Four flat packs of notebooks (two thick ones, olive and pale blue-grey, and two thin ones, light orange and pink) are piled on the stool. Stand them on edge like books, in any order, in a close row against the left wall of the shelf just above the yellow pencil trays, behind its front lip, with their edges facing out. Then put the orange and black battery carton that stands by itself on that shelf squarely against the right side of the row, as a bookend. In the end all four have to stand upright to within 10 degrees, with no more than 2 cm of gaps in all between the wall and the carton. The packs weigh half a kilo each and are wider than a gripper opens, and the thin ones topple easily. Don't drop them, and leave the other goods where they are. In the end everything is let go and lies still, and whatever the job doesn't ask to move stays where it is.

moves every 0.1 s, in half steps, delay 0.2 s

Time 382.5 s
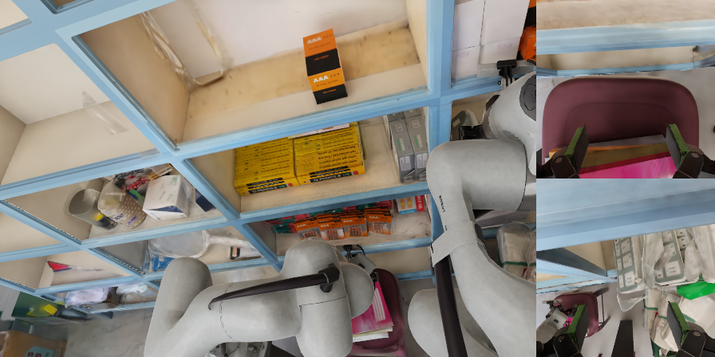C553 R555682373504588548599503487088e525638225 L464838358501594534600500498088e462682300

L500494500
L500494498
L500494498
L500496496
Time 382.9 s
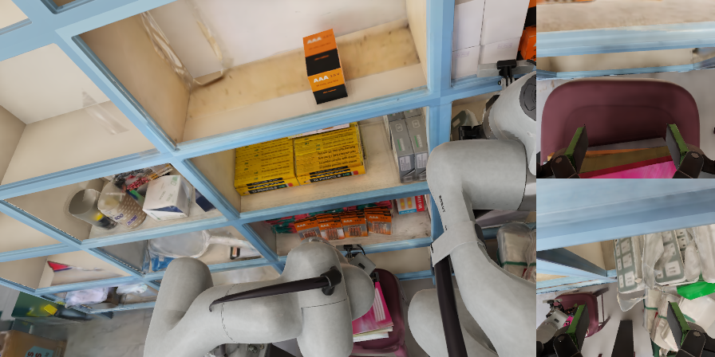C553 R555682373504588548599503487088e525638225 L464838359501594535600499498088e462684299

L500496496
L500496496
L500496496
L500496498
L500496498
L500496498
L498496498
L498496498
L496498498
L494498499
L494498499
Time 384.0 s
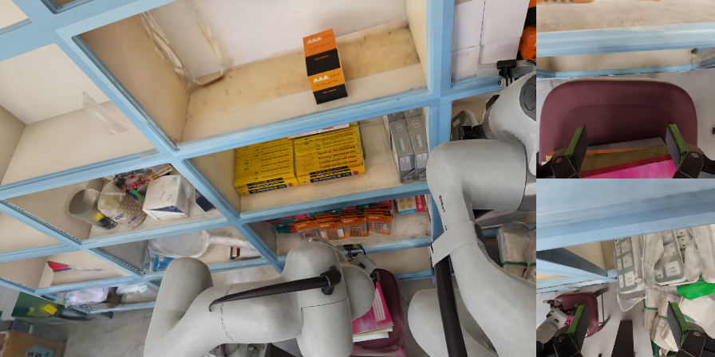C553 R555682373504588548599503487088e525638225 L465838359502594535600499498088e462683300

L494498497
L496498496
L498500496
hold
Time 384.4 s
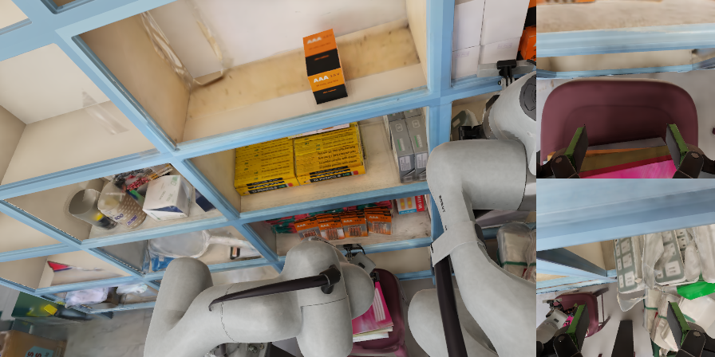C553 R555682373504588548599503487088e525638225 L464837359501594535600499498088e462683300

hold
hold
hold
hold
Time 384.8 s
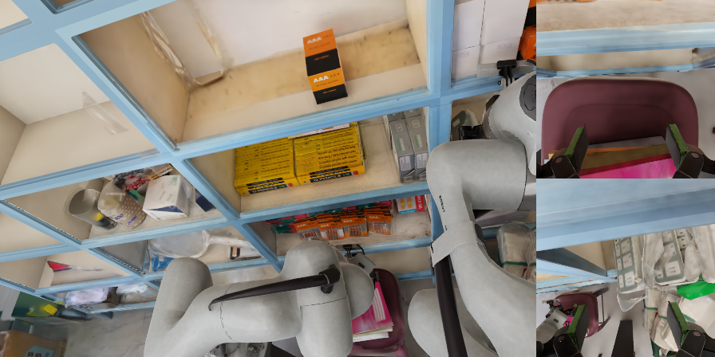C553 R555682373504588548599503487088e525638225 L464837359501594534600499499088e462683300

hold
L499502494
L501504486
L500506480
L500508476
L500504476
L500500472
